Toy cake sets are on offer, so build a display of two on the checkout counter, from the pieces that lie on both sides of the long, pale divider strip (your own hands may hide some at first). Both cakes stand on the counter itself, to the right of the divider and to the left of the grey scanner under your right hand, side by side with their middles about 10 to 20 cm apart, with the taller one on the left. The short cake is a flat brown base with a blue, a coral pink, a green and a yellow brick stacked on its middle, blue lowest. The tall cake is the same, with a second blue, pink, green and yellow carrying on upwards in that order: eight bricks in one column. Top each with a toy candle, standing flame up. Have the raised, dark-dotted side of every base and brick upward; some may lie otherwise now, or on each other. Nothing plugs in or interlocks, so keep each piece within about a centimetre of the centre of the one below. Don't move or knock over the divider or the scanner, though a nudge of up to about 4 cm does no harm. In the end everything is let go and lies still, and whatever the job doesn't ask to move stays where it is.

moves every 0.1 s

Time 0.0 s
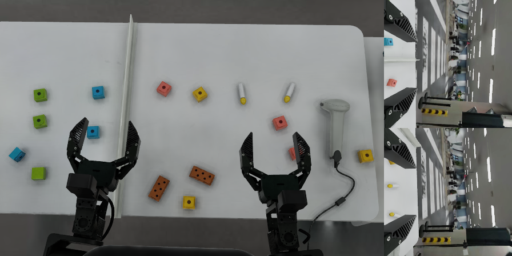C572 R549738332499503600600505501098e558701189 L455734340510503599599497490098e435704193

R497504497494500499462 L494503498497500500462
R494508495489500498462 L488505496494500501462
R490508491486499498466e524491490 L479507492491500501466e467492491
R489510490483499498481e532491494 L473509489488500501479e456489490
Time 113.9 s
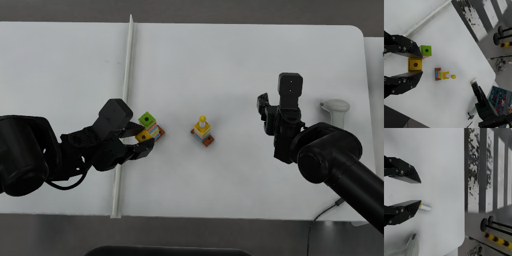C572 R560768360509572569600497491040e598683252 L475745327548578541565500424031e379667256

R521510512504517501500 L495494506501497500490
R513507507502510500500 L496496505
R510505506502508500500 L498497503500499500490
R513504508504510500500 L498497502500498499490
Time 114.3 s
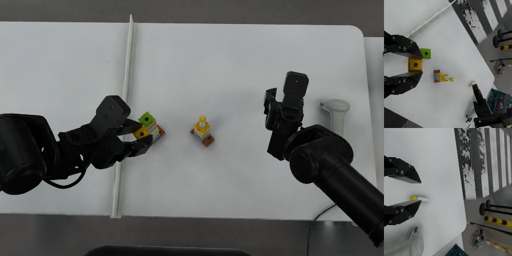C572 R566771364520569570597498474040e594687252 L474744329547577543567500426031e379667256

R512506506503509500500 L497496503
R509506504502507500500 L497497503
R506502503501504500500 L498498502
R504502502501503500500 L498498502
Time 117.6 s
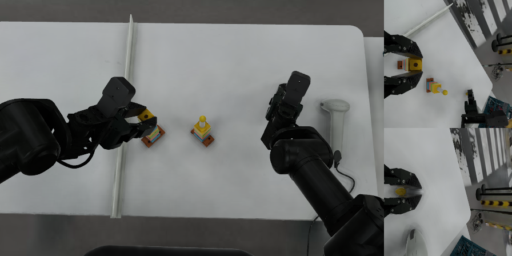C572 R575786374532564570591500458013e574694260 L476749341546576545570500428031e385671262

L500501500500500500521
L500500500500500500521
L500500500500500500518
L500500500500500500508
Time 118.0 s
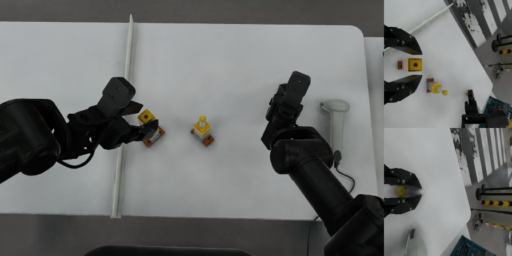C572 R575786374532564569591500458013e574694260 L476749341546576545570500428050e385671262

hold
hold
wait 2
R498494499
R496489497
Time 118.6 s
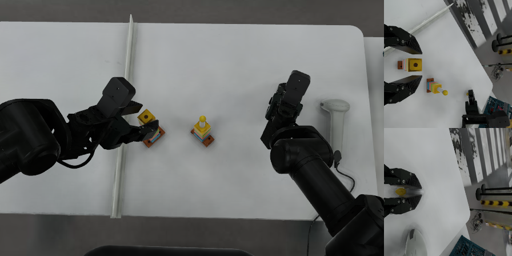C572 R574784374532564570591500458013e575694259 L476749341546576545570500428051e385671262

R489485493500501503490 L499498499
R484484490500502507490 L499496499
R478482489500503513490 L497493498
R477482488500505517490 L495490498
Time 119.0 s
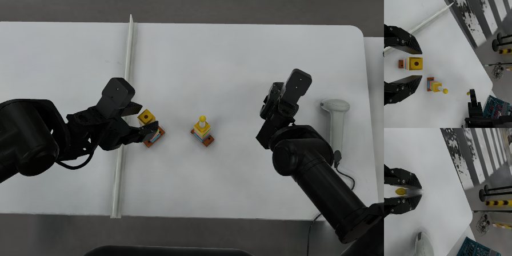C572 R566777370526568568588513454013e581694254 L476748340547577544569499428051e384670261

R476482488500506518490 L494486498
R475483487499507518490 L494484497
R475484487498507517490 L493483495
R475484488498507517490 L491484492
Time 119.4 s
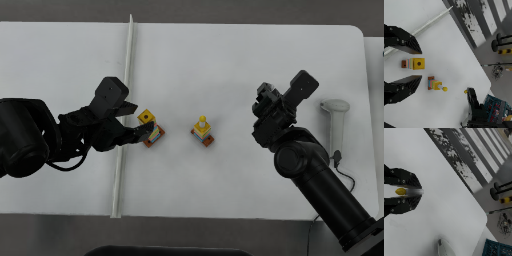C572 R555770366514574566577534446013e583696249 L473742338547577544570499428051e381667259

R475484489498507518490e495509485 L489490488
R474485488497508518490e492510485 L488497485
R473487487496508518490 L490502483
R473486488496508517490 L491502484
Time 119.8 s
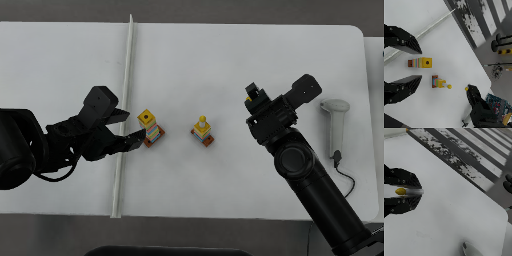C572 R544764362500579562559550436013e580699244 L469741332547576545570500428051e377664255

R473486488495509517490 L493502487
R472486488495508517490 L494502490
R473486488495508516490 L495502492
R473486487494509516490 L495502493
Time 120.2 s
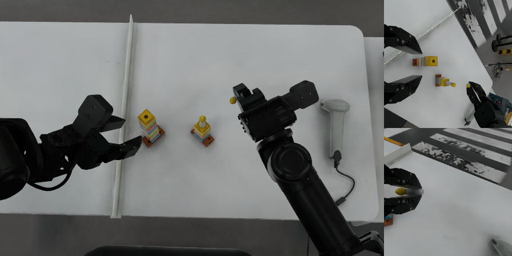C572 R532758357488581557538557427013e575702241 L467742328546576545570500428051e374662251

R471486487493509516490 L496502494
R472487488492509516490 L496502494
R472487489492509516490 L496502493
R472486488492509516490e488503500 L497502493
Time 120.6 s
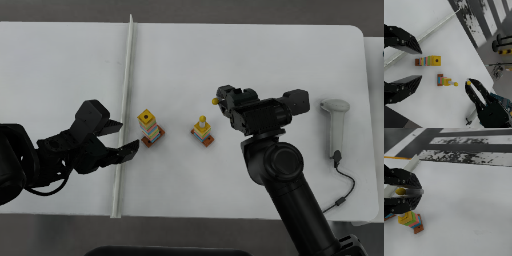C572 R520753353475583550514554417013e567704239 L465742326546576545570500428051e373661249

R472487488491509515490e491501503 L497501494
R472486488491508514490 L497501494
R470484489491508514490 L496501495
R471485489490508514490e487500506 L497502495
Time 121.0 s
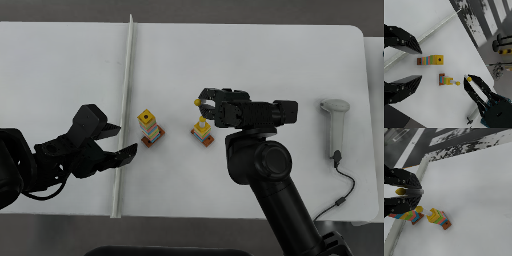C572 R508748348463582543492543410013e561705240 L464743324546576545570500428051e372660248

R471487488489508514490e490499509 L497501495
R472485490489508512490 L498501495
R470485489488508513490 L498501496
R471485490489508512490 L498501496
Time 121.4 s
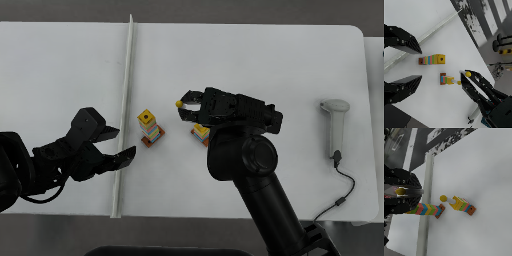C572 R496743343452581534475525406013e555705244 L464743323546576545570500428051e372659247

R483491495493505507490e501497511 L498501497
R486492496494504506490e507495513
R489492496494504505490
R484491495494503506490
